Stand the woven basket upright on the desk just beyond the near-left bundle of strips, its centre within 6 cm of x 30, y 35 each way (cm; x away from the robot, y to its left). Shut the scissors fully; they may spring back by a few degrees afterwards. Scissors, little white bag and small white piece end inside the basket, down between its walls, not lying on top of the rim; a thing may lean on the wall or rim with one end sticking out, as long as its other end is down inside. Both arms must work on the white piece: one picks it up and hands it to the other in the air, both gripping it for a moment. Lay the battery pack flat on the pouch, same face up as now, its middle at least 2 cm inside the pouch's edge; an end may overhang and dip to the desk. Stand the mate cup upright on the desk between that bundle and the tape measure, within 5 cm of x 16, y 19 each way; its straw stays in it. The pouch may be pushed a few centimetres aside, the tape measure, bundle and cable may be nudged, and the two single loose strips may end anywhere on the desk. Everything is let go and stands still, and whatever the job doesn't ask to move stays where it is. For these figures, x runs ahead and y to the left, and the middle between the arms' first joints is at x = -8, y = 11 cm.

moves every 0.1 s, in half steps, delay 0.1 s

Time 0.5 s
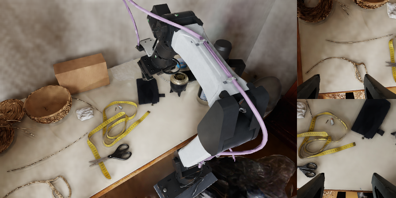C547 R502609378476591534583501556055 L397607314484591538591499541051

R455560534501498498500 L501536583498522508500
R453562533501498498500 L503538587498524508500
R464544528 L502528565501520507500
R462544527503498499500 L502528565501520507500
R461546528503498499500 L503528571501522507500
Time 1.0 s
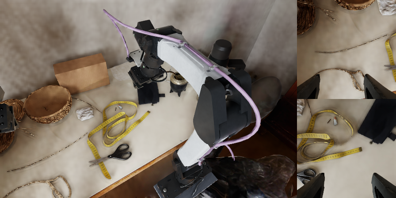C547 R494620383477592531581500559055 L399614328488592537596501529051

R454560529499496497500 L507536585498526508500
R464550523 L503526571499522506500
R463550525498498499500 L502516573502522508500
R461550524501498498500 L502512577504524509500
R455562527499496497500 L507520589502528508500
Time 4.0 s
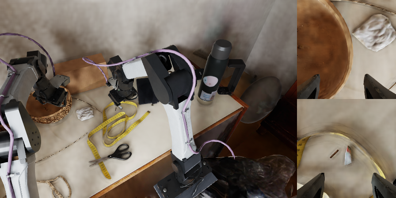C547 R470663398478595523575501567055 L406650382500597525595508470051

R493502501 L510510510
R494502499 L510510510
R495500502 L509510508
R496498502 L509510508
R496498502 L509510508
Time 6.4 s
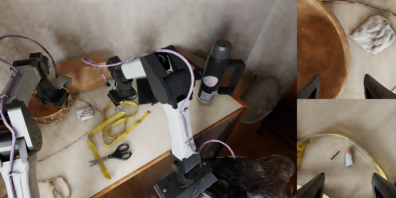C547 R469663398479595523575500566055 L407652383501597525595507468051

L501494503
L501496503
L501496503
L501496503
L501496503
L501496503
R499508502500500500467 L500502504502500501491
R498514503500500500467 L503508506502500501491
R495530509502502501482 L504524509500500500495
R492540514 L506538510
R492532514505502503500 L503538506
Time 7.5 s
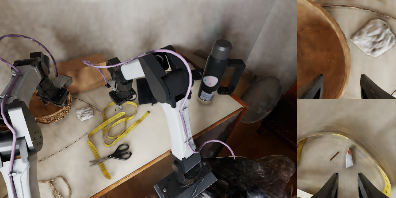C547 R468667399480595523575500566022 L408654385501596526594508468043

R491530511 L502538504
R492528509 L501534503
R494532506 L501534503
R498526503 L500530500
R498520503 L501532498
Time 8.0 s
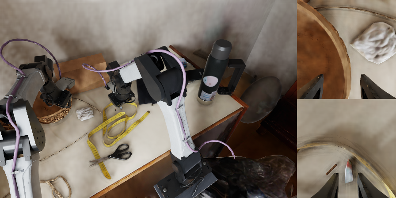C547 R467672401479595524575500566022 L408659387501596526594508467043

R498516503 L499530497
R497518505 L499530497
R497518505 L500530496
R497516505 L500530496
R497514505 L500528496
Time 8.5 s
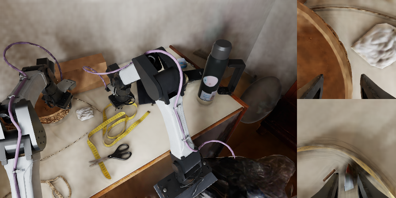C547 R467675401479595523575500566022 L408662388501596526594508467043

R497508505 L501522494
R498508503 L501518494
R499508502 L502514492
R500508500 L502512492
R501508498 L500512491
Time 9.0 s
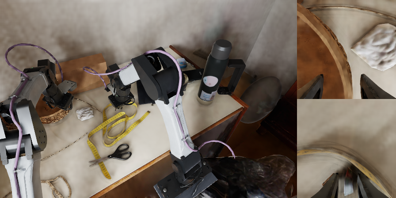C547 R466675402479595525575500566022 L408663388501596527594508467043

R501508498 L500512491
R501508498 L500512491
R501508498 L500512491
R501508498 L500512491
R501508498 L500512491
R502508497 L500512491
R505508496 L499512493
R506508494 L498508495
R506508494 L498506496
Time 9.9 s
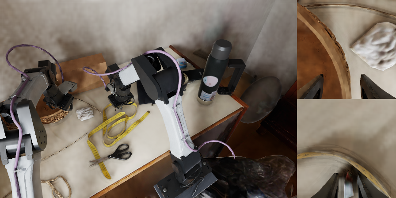C547 R465675402478594526575500566022 L408664387501597526594507467043

R506508494 L498506495
R506508494 L498506495
R506508494 L498504495
R506508494 L499502497
R506508494
R506508494
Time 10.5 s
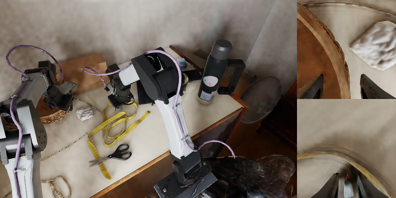C547 R465675403478594526575500566022 L408664387502597525594507467043

R509502489
R511496485497496498500
R511502485
R512508484497496498500
R511508485495496497500
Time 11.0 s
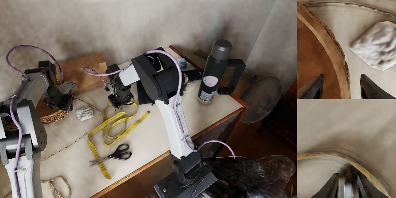C547 R465675403477594527575500566022 L408664387502597525594507468043

R511508485495496497500
R512508484493496496500
R513508485494496494500
R512508486494496494500
R512508486494496494500
R512508486493496496500
R511508485493496496500
R511508485493498496500
R512508486494498494500
R512508486494498494500
R512508486493498496500
R512508484493498496500
R512508484493498496500
R511508485493498496500
R514502483493496496500
R516496479493496496500
R516502479493496496500
R516508479494496494500
R515508481496496495500
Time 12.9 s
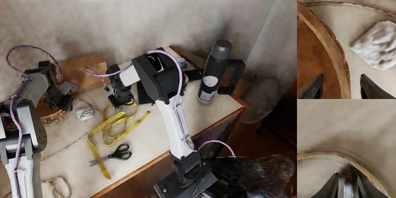C547 R465675403477593527575499566022 L408664387501597525595507468043

R515508481494496494500
R516508479494496494500
R516508479491496495500
R516508479491496495500
R516508479491496495500
R516508479492496493500
R516508479492496493500
R516508479492496493500
R516508479492496493500
R516508479492496493500
R515506481491496495500
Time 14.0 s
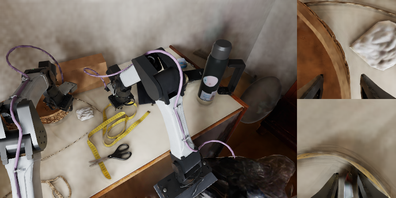C547 R465675403476593528575499566022 L408664387501597525595507468043

R515506481491498495500
R515506481491498495500
R515506481491498495500
R515506481491498495500
R515506481492498493500
R515506481491498495500
R515506481491498495500
R515506481493498496500
R515508481491498495500
R511506485491498495486 L500500500499500502463
R507506492492498493486 L500500500499500502463
R505506496494498494494 L500500500500500500483
